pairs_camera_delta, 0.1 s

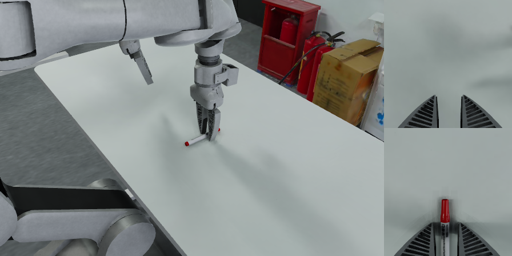R 47 14 1144, 1 81 59, 58 48 -66, 34. L -141 -165 1221, 31 73 61, 19 58 -79, 34. Camera 707, 0 -80 -59

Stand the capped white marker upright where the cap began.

R: position x=+0 y=-2 z=+0 rotation rx=+0.0 ry=-0.2 rz=+0.3 grip=-34 | L: position x=+0 y=+0 z=+0 grip=+1
